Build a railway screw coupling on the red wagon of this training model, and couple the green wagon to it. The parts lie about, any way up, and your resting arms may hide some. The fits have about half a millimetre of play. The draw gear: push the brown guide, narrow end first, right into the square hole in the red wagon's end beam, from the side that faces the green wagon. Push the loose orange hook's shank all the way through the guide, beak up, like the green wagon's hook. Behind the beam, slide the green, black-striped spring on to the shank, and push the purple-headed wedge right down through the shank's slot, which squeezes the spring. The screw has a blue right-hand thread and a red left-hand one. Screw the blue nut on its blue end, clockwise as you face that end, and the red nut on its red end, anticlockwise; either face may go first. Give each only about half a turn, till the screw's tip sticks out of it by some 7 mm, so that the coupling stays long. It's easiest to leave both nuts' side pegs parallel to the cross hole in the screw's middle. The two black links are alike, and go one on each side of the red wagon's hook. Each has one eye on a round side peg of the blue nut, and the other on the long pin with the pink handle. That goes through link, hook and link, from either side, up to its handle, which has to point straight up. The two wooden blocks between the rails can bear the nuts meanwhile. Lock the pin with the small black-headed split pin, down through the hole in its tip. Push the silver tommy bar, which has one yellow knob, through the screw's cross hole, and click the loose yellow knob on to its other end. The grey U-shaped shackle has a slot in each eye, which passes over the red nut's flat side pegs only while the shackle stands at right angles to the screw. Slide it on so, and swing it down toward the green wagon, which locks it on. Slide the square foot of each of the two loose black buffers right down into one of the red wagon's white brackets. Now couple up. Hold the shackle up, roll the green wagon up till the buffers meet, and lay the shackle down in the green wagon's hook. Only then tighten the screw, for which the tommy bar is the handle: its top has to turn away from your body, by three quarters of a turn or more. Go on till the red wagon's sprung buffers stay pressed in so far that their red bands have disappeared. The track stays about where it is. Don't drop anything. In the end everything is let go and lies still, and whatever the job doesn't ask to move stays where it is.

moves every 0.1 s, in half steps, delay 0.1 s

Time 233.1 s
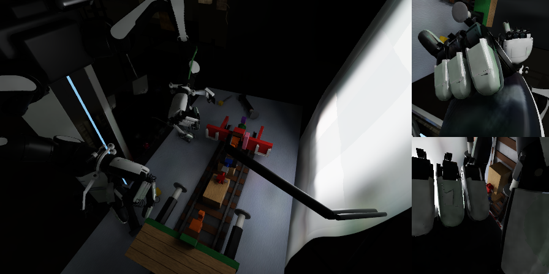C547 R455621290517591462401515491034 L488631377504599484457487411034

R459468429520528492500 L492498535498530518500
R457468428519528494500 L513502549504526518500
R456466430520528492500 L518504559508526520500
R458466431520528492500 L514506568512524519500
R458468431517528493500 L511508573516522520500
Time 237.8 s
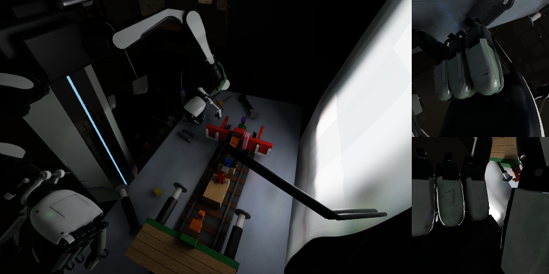C547 R438611266518598490408520535034 L486667432456580542431500427018

L497504497500500500486
L498504499500500500486
L498504499500500500486
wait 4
L500472500499500497490
L500440500498498495490
L506418494490496486490
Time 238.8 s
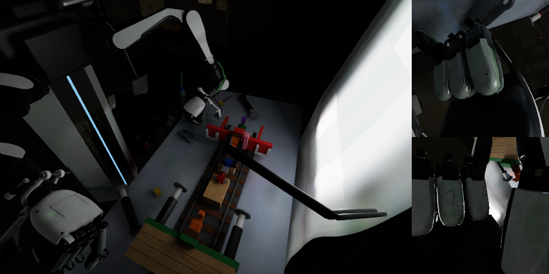C547 R438611266518598490408520535034 L485666432456580541432500427018

L518410489482494473490
L527408478481490468490
L529404472483490471490
L538404456479492469490
L544408447479490468490
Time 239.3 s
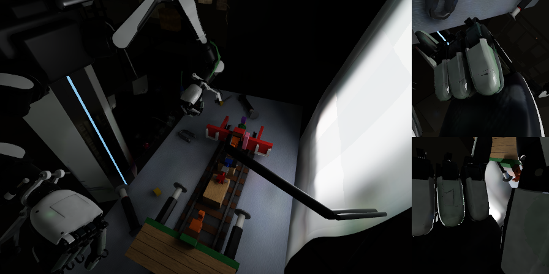C547 R438611266518598490408520535034 L490646424476594525436504423018

L549412439479490468490
L551414433478492467490
L555420422474492466490
L554424417473492467490
L546438427478494473490
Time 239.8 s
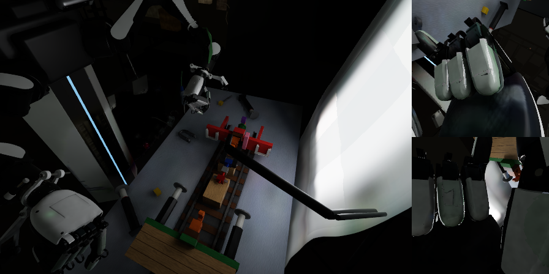C547 R438611266518598490408520535035 L503629406501600508444507418018

L539450437479496476490
L533462448484496480490
L531468447484496480490
L534470444482496479490
L526478456486496485490
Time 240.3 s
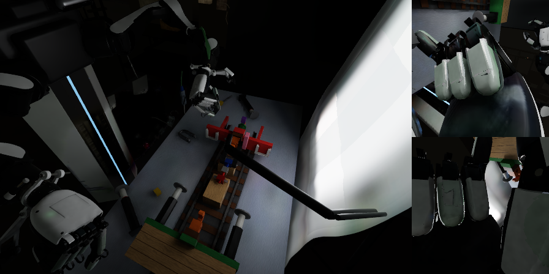C547 R438611266518598490408520535035 L513620391523597493449506414018

L526484454486494480490
L531488447483494475490
L516498467489496488490
L510508476491496489490
L518510472486494480490
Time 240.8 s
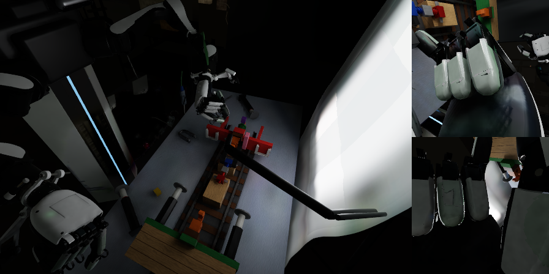C547 R438611266518598490408520535035 L519617380540590483453504412018

L515522480487492483490
L503530486491494489490
L500534494491496490490
L499532497490496492490
L497524501494496498490
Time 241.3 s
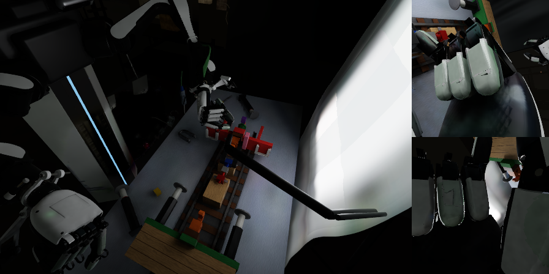C547 R438611266518598490408520535035 L523621375557578475458502409018

L496516501
L500508500
L501508503
L503508503496500499490
L504508501
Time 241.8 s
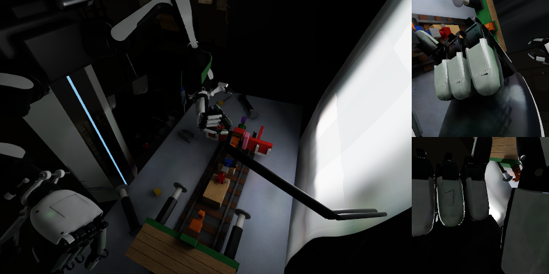C547 R438611266518598490408520535035 L522626375558578475458502409018

L504508501
L504500501
L503494503
L505490504
L506490502
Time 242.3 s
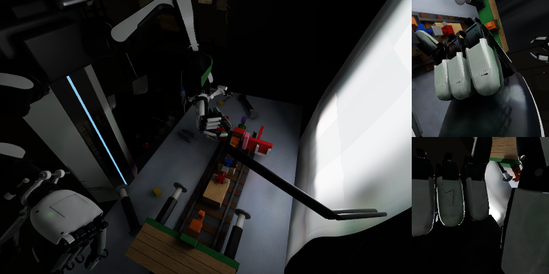C547 R438611266518598490408520535035 L522629375558578475458502409018

L506488502
L506488502
L505492504
L503494503
L502496501
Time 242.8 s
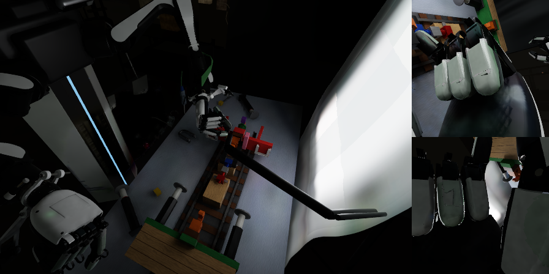C547 R438611266518598490408520535035 L522629375558578474458501409018

hold
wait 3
L500500500501500498490
L500502500501502496490
hold
L500504500503502499490
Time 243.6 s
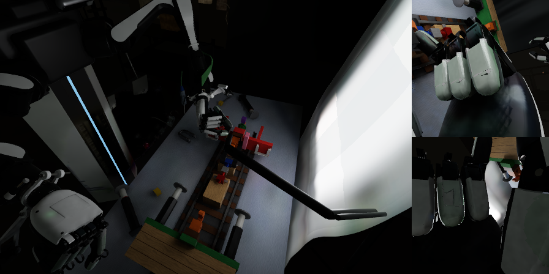C547 R438611266518598490408520535035 L523628375558577474458501409018

hold
L500502500503502497490
hold
hold
hold
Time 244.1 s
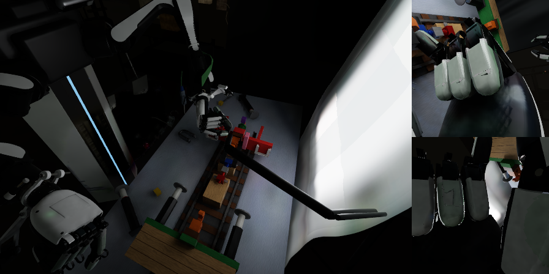C547 R438611266518598490408520535035 L523629375559577475457503410018

hold
L501504498
L499508497500502500490
L498510499
L500510500
L500510500
L500510500
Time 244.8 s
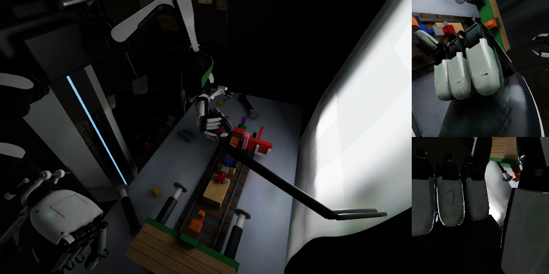C547 R438611266518598490408520535035 L523630375559576474456503410018

L500510500
L499510502
L497510501
L498508499
L498508499
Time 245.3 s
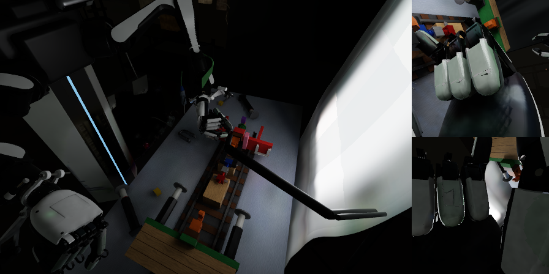C547 R438611266518598490408520535035 L523630375560576473456503410018

L500508500
L499508502
L499506502
L499506502
L497506501
L500504500
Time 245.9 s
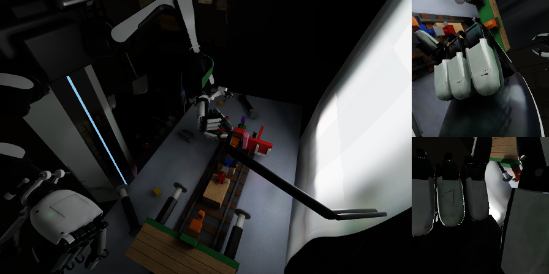C547 R438611266518598490408520535035 L523630375559576473456503410018

hold
hold
L501492498
L500492500
L500494500
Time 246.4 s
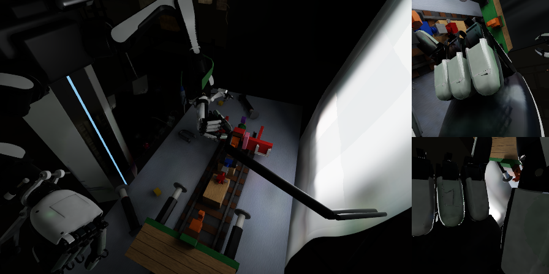C547 R438611266518598490408520535035 L523632375559577475457504410018

L501494498
hold
hold
L500502500
L499506502
L497510501
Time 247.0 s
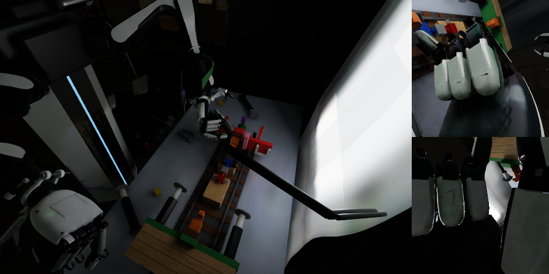C547 R438611266518598490408520535035 L523632375559576474456503410018

L497512501
L498514499501500503490
L498516499
L498516499
L497516501
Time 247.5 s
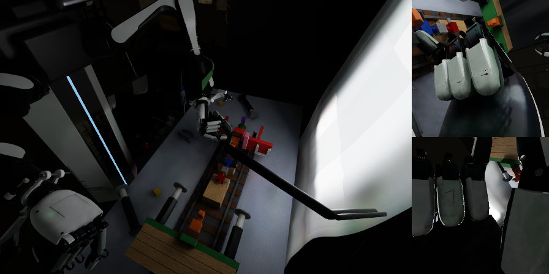C547 R438611266518598490408520535035 L523634375559577474456503410018

L499510502
L500506500
L500504500
L500504500
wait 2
L500500500500500500519
L503498499500500500519
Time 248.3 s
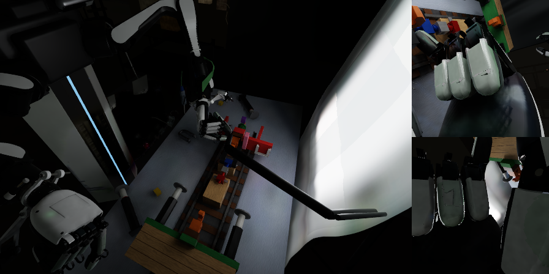C547 R438611266518598490408520535035 L523635375559577474456503410018

L503498499501500498516
L502498501499500497510
L500500500500500500507
L498500499499500502505
L500500500500500500505
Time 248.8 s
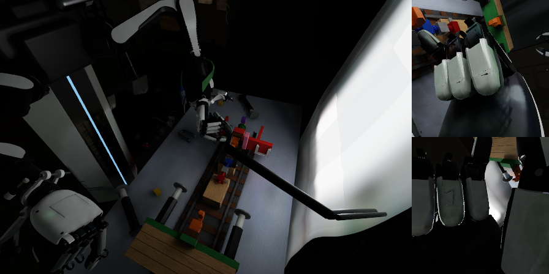C547 R438611266518598490408520535035 L523635375559577474456503410027

L500500500500500500505
L500500500500500500505
L477482511500500500510
L456466523500500500510
L478448522498488506509
L511440517498474512507
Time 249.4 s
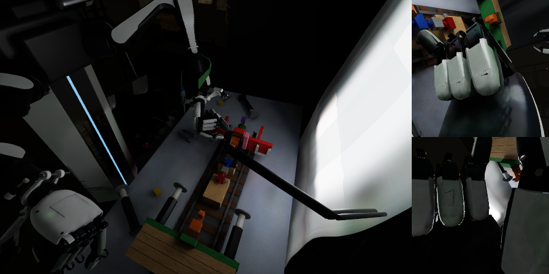C547 R438611266518598490408520535035 L517631377557578475458502409032

L536440529496466511505
L542450549497464509505
L539470564499468508500
L537480570497472508500
L532488566497476508500
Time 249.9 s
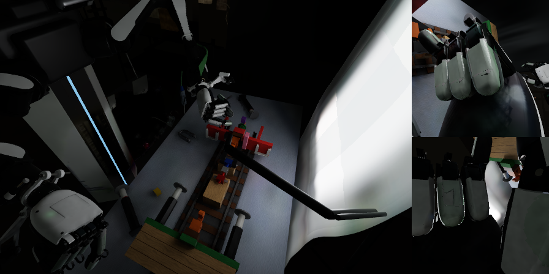C547 R438611266518598490408520535035 L527621388554583488485495401034

L528494567500478506500
L526498570500478506500
L526500572500478506500
L525504574500480506500
L525508574498482506500
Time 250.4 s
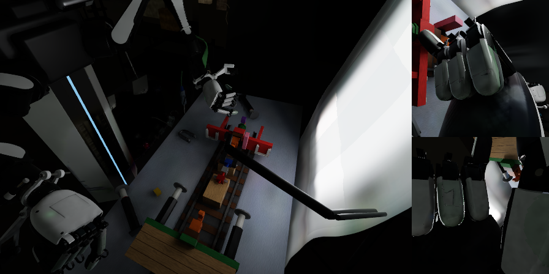C547 R438611266518598490408520535035 L532622404549587496503493400034

L524510572499482504500
L520514570501482504500
L516516571500484506500
L515518567500486506500
L514520568501484504500
